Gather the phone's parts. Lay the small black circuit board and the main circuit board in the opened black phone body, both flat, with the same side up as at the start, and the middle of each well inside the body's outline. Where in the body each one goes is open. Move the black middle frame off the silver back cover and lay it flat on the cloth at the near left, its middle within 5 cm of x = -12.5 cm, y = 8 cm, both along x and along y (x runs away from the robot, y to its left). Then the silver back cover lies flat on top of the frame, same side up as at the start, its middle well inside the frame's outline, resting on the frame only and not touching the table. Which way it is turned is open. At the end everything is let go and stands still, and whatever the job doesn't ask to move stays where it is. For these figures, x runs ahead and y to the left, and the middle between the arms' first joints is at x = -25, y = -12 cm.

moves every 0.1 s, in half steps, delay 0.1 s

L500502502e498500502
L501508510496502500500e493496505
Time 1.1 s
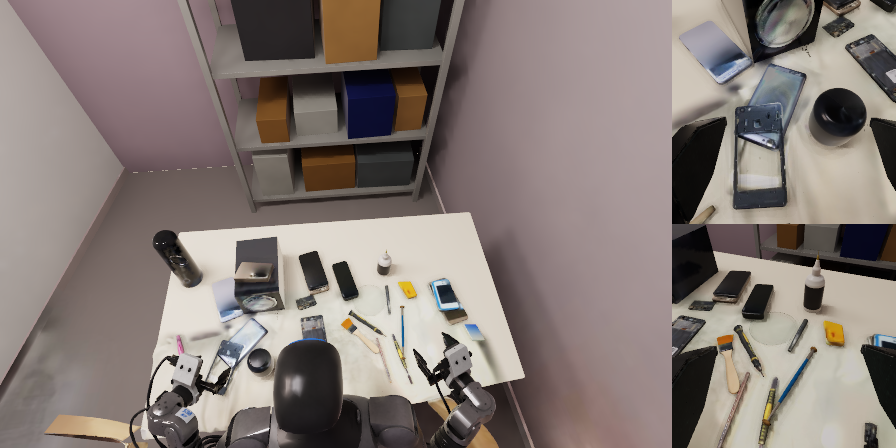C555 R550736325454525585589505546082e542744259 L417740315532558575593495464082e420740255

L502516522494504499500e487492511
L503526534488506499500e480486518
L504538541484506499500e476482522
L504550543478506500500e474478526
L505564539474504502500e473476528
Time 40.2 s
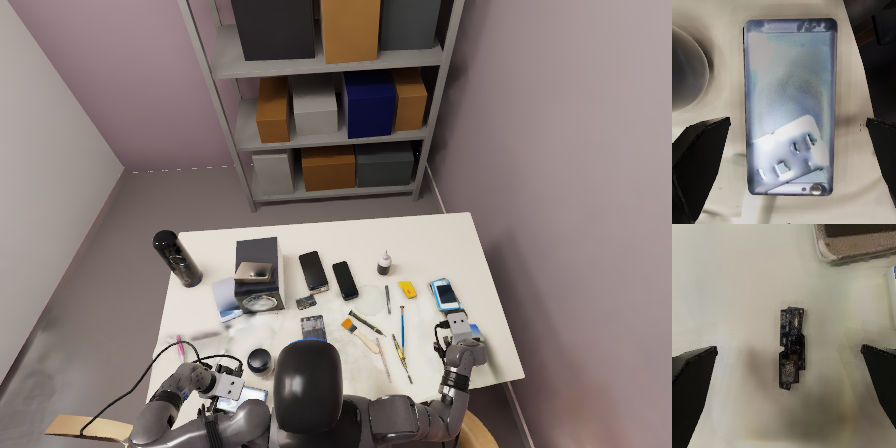C555 R574779337491588546599504512082e554739282 L425769301535593489477497403077e408700269

R506508503500502500460
R506518503500502500463
R502526500500500500482
R498530498500500500493
R496528500
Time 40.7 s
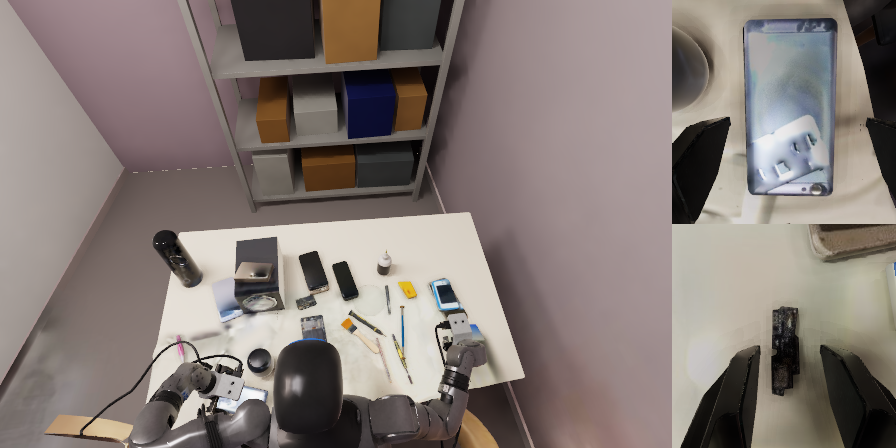C555 R575781337492589546599503512034e553740283 L425769301535593489477497403077e408700269

R498520500
R498514500
R498510500
R496508502
R496506502500500502467
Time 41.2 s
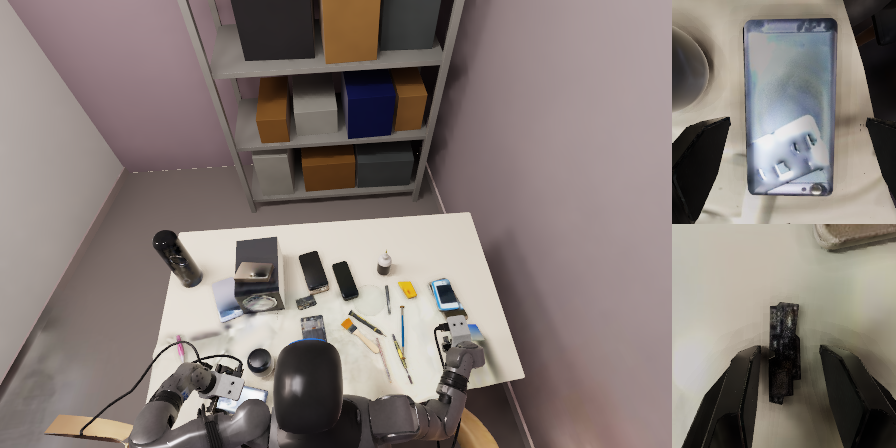C555 R575784337493589546599502512033e552741283 L425769301535593489477497403077e408700269

R494506499500500504467
R494506497500500504480
R492506497500500504484
R494506497500500504484
R494504497500500502484
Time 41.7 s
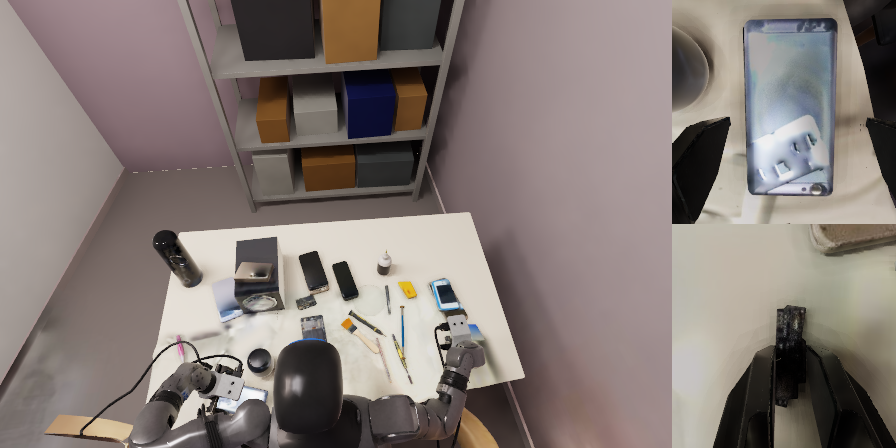C555 R575784338493588546599502512016e552741283 L425769301535593489477497403077e408700269

R492492497
R492480497
R494470497
R500460504
R506466505
R506466505
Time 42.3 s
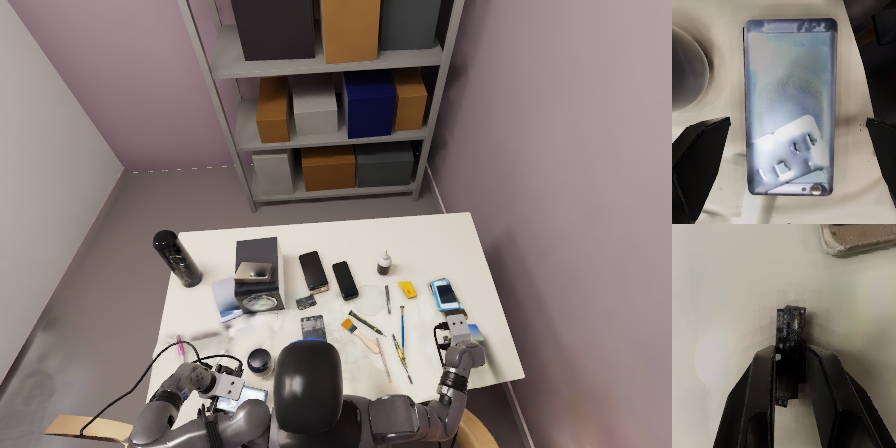C555 R573781337491589546599504511016e553740282 L425769301535593489477497403077e408700269

R504464502
R504458502
R502458502
R504466504
R506478503
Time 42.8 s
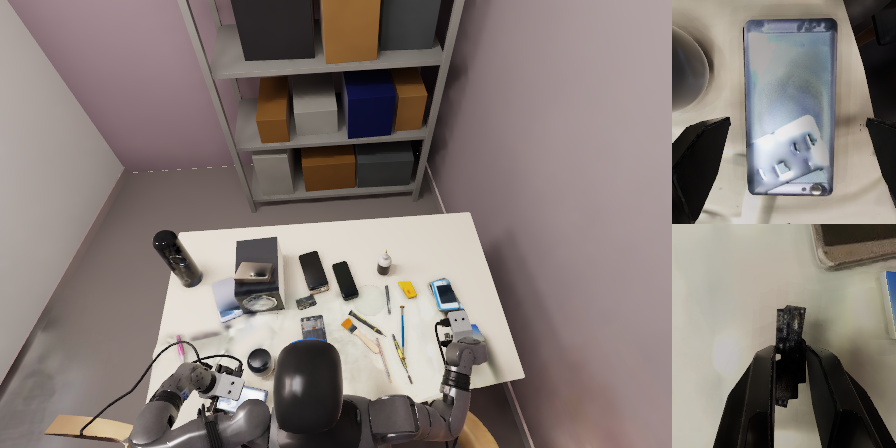C555 R573774337491589545599504511016e555738282 L425769301535593489477497403077e408700269

R506488503
R506490505
R506490505
R506490503
R508490505
R506494503
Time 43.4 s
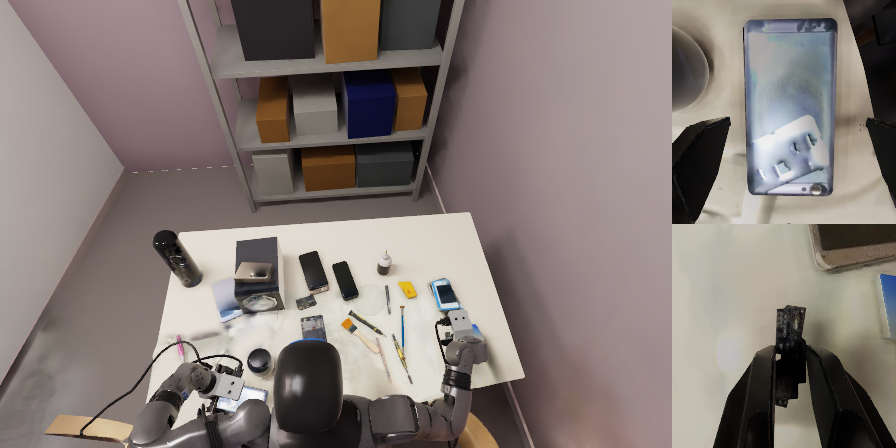C555 R573773337491589546599504512016e555737282 L425769301535593489477497403077e408700269

R504496502
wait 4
R496500504500498502490e500500502
R483504512502494502490e497500506
R461508527502486504490e495502514
R436512542505478507490e492504521
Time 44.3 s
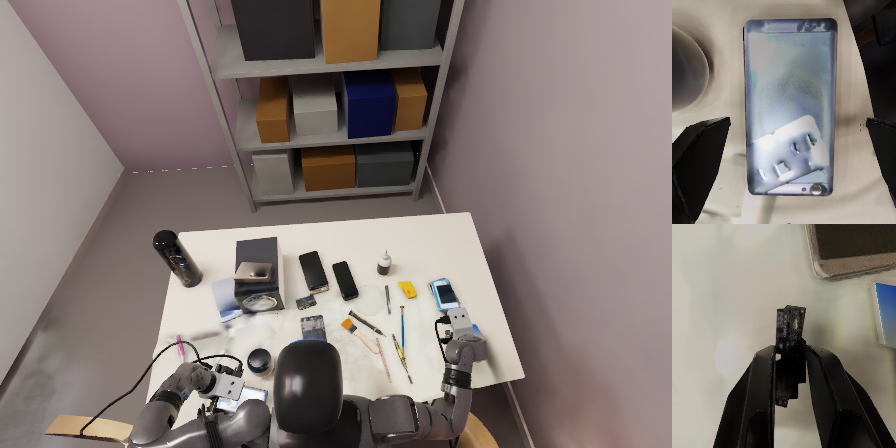C555 R572772338491588546599503513016e555737283 L425769301535593489477497403077e408700269

R409514556507470511490e487506529
R384516560507464513490e485508535
R362514562507460513490e480506542
R342512558507454513490e478506546
R327508548507452513490e476504548
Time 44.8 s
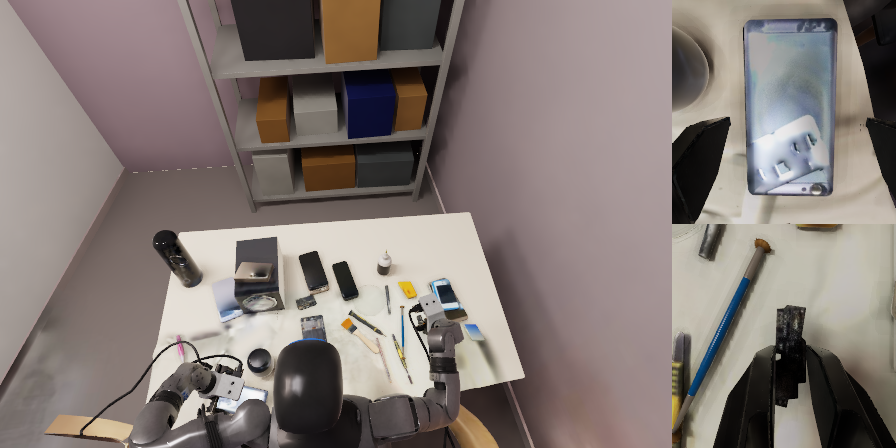C555 R552774351476585548593506536016e553738291 L425769301535593489477497403077e408700269

R318506534505448512490e473500552
R312502517503446512490e471496552
R311500499501444510490e469494553
R315500481501444508490e465492553
R327500462500446504490e465488549
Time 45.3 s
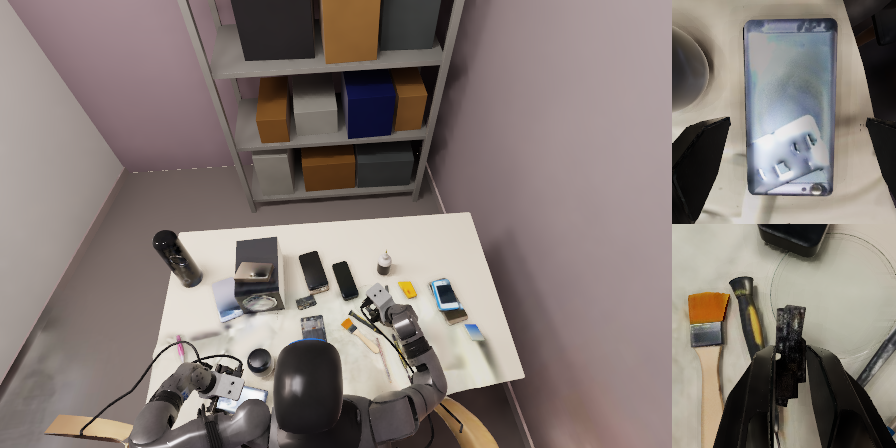C555 R516773358455580539573508568016e547737302 L425769301535593489477497403077e408700269

R342504447498448500490e466486547
R361506435496450498490e466482545
R384510427495454493490e466482541
R404512425495458491490e466480537
R425514425495462489490e469480533
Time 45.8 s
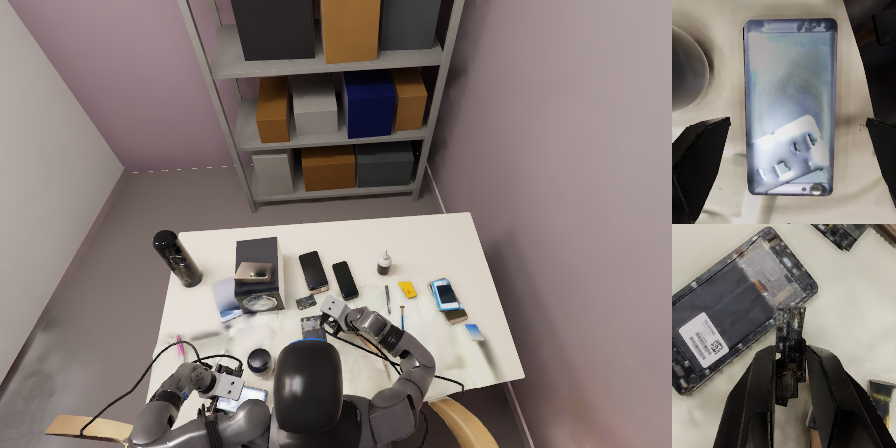C555 R487773349448582522545505589016e541733312 L425769301535593489477497403077e408700269

R444516429495466488490e471482528
R457514438495470488490e474484524
R469512449495476489490e476486520
R480510460497484492490e483488514
R484506472496490496490e487494509
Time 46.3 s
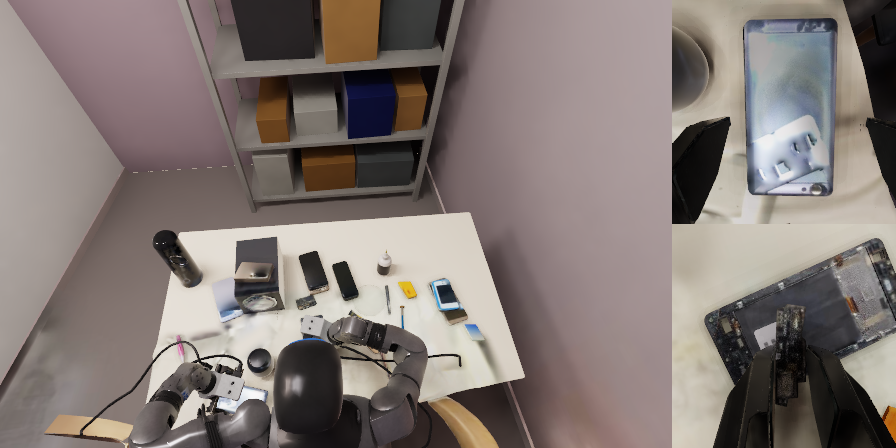C555 R479776337454588510526502597016e536729317 L425769301535593489477497403077e408700269

R484500482498492500490e489498505
R485496493
R486494497
R486492499
R486492497
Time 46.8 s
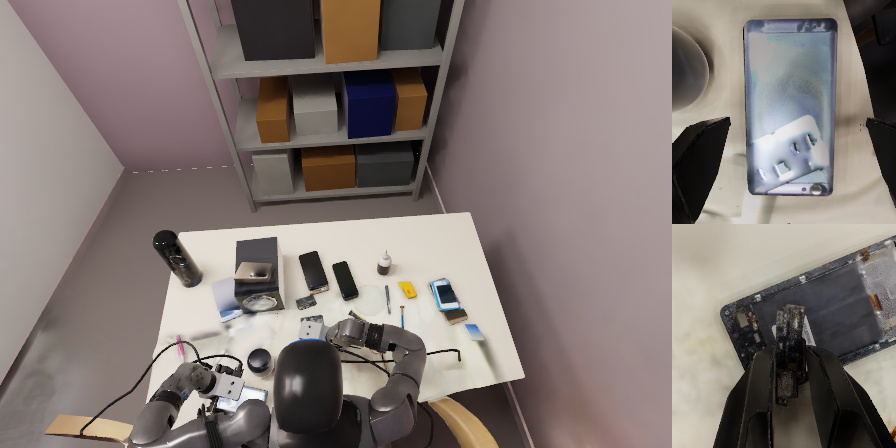C555 R479778335455589508523502597016e535728318 L425769301535593489477497403077e408700269

R490494497
R494496499
R496496502
R498498502
hold
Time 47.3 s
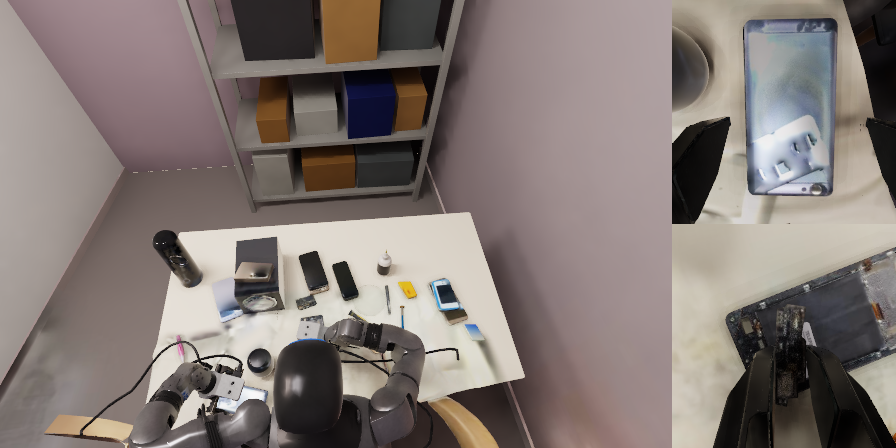C555 R477777335455589508521502598016e534728318 L425769301535593489477497403077e408700269

hold
hold
hold
R500512502
R498522502
R498530502
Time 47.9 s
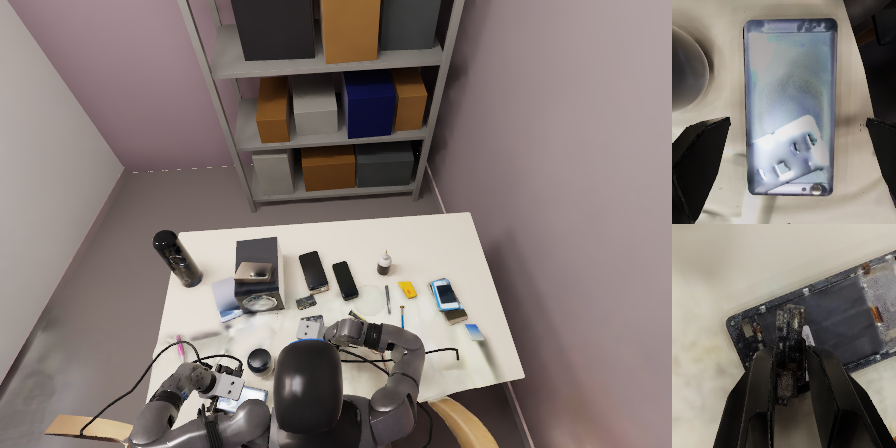C555 R477777335454588508522503598016e534728318 L425769301535593489477497403077e408700269

R500530500
R500526500
R502524498
R502518498
R504512498
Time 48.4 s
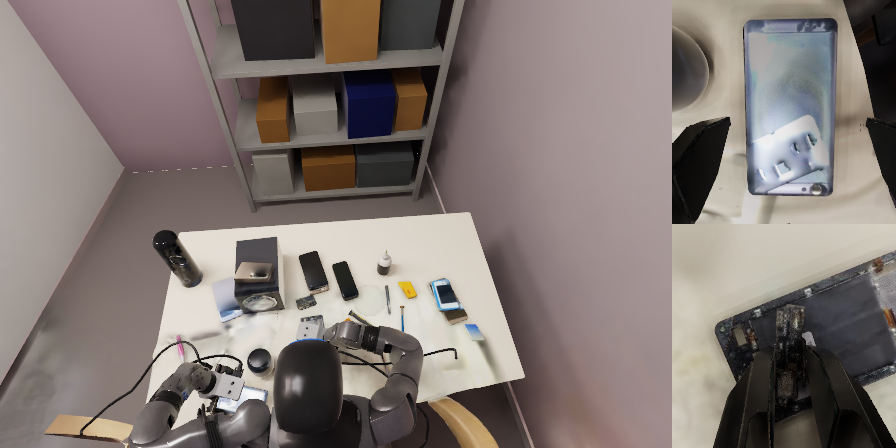C555 R476782335454588508522503597016e533730318 L425769301535593489477497403077e408700269

R502508498500500498514
R502506496500500498514
R502506496500500498512
R502506496
R502504498
